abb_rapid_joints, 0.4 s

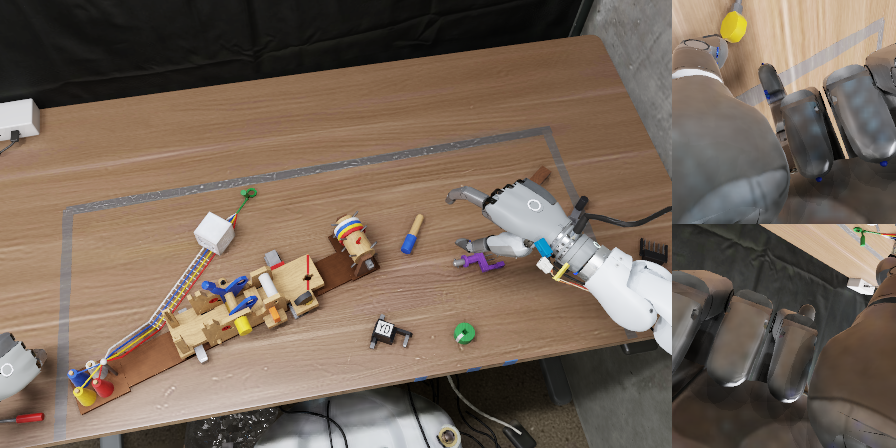R joints -88 -68 13 -115 -26 18 -13, 482 -209 227, 42 45 -79, -86 -7 -51, 57, tips -69 -129 234, -66 -198 235, -30 -145 134, -9 -147 131, 10 -153 122. L joints 75 69 -11 -72 111 -33 49, 438 566 47, 49 38 -79, 71 -70 10, 29, tips -61 149 224, -60 187 225, -30 153 127, -9 155 123, 10 161 115. Camera 47 80 1131, 46 -9 -88, -19 -98 0
T_ROB_R: MoveAbsJ [-87.9,-67.5,13.0,-115.1,-26.1,18.2,-12.9], vmax, fine, tool0;
T_ROB_R: g_MoveTo 56.9;
T_ROB_R: Set_thumb [-69.3,-128.9,234.2];
T_ROB_R: Set_index [-65.7,-198.0,234.8];
T_ROB_R: Set_middle [-30.0,-144.6,134.2];
T_ROB_R: Set_ring [-8.9,-146.8,130.5];
T_ROB_R: Set_little [10.0,-153.5,122.4];
T_ROB_L: MoveAbsJ [74.7,68.9,-11.3,-72.3,110.7,-33.0,48.8], vmax, fine, tool0;
T_ROB_L: g_MoveTo 28.8;
T_ROB_L: Set_thumb [-61.3,148.6,223.5];
T_ROB_L: Set_index [-60.2,187.2,224.7];
T_ROB_L: Set_middle [-29.8,152.9,127.1];
T_ROB_L: Set_ring [-9.0,154.8,123.3];
T_ROB_L: Set_little [10.4,160.5,115.1];

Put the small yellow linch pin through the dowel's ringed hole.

T_ROB_R: MoveAbsJ [-87.2,-66.3,13.1,-115.0,-26.8,19.0,-11.8], vmax, fine, tool0;
T_ROB_R: g_MoveTo 59.8;
T_ROB_R: Set_thumb [-69.2,-129.2,234.2];
T_ROB_R: Set_index [-65.5,-197.6,234.8];
T_ROB_R: Set_middle [-29.9,-144.5,134.2];
T_ROB_R: Set_ring [-9.0,-146.8,130.5];
T_ROB_L: MoveAbsJ [72.6,68.5,-9.1,-70.9,111.7,-32.3,49.7], vmax, fine, tool0;
T_ROB_L: g_MoveTo 31.7;
T_ROB_L: Set_thumb [-61.2,149.0,223.4];
T_ROB_L: Set_index [-59.9,186.4,224.6];
T_ROB_L: Set_ring [-9.0,154.7,123.5];
